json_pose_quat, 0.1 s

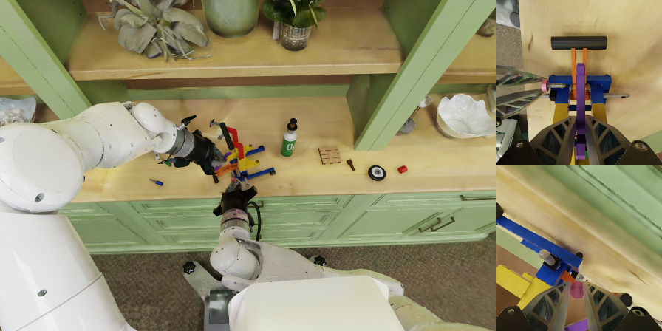R 469 84 44, 90 1 -43, -25 83 -50, 15. L 522 109 99, 17 -57 -80, 96 29 0, 7. Camera 85 53 809, 50 -2 -87, -5 -100 0
{"right": {"position": [0.469, 0.084, 0.044], "rotation": [0.510, -0.250, 0.809, -0.153], "gripper": 0.015}, "left": {"position": [0.522, 0.109, 0.099], "rotation": [0.252, 0.567, 0.761, -0.187], "gripper": 0.007}}

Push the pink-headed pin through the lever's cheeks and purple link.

{"right": {"rotation": [0.510, -0.250, 0.809, -0.152], "gripper": 0.000}, "left": {"position": [0.521, 0.107, 0.097], "rotation": [0.282, 0.558, 0.751, -0.211], "gripper": 0.000}}
